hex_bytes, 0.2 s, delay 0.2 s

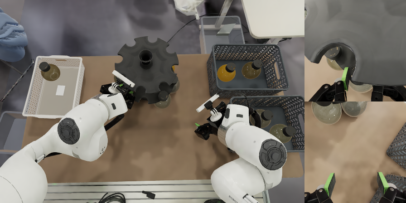R 213 754 184, -19 87 46, 78 -15 61, 85. L -109 740 300, 32 71 63, 86 6 -51, 41. Camera 862, 0 95 32, 100 0 0

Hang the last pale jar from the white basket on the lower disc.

8008008008008008000138087DD80D8198027F2A0A
